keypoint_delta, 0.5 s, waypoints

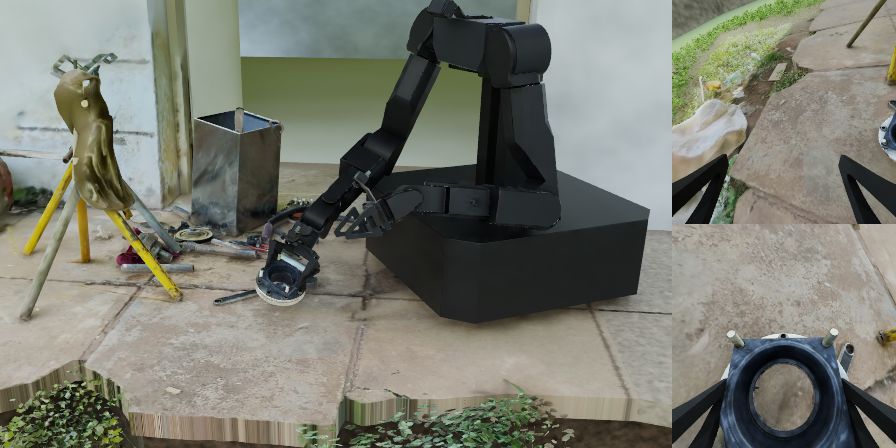R -136 780 1753, -52 73 -45, -84 -32 44, 94. L 19 587 1548, -87 38 -33, -22 30 93, 99. Camera 878, 0 34 94, 100 0 0

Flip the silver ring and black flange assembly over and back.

R488519494478482507544523476 L498499501
